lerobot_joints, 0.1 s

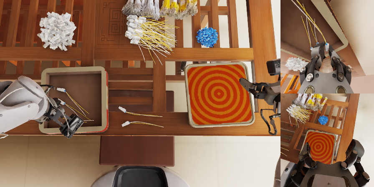R joints -87 -73 113 -118 -57 -24 66, 455 -343 176, 78 22 -58, 27 -96 1, 121. L joints -22 -33 49 -108 76 -49 -14, 331 309 67, -1 0 -100, -81 59 1, 9. Camera 234 16 878, 21 0 -98, 2 -100 0
{"right_j1.pos": -87.0, "right_j2.pos": -72.5, "right_j3.pos": 112.7, "right_j4.pos": -118.2, "right_j5.pos": -57.0, "right_j6.pos": -24.0, "right_j7.pos": 65.8, "right_grip.pos": 100, "left_j1.pos": -21.7, "left_j2.pos": -33.3, "left_j3.pos": 48.8, "left_j4.pos": -108.1, "left_j5.pos": 75.6, "left_j6.pos": -48.8, "left_j7.pos": -14.2, "left_grip.pos": 8}

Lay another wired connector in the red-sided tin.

{"right_j1.pos": -87.0, "right_j2.pos": -72.5, "right_j3.pos": 112.7, "right_j4.pos": -118.2, "right_j5.pos": -57.0, "right_j6.pos": -24.0, "right_j7.pos": 65.8, "right_grip.pos": 100, "left_j1.pos": -21.6, "left_j2.pos": -33.4, "left_j3.pos": 48.8, "left_j4.pos": -108.0, "left_j5.pos": 75.7, "left_j6.pos": -48.5, "left_j7.pos": -14.3, "left_grip.pos": 0}
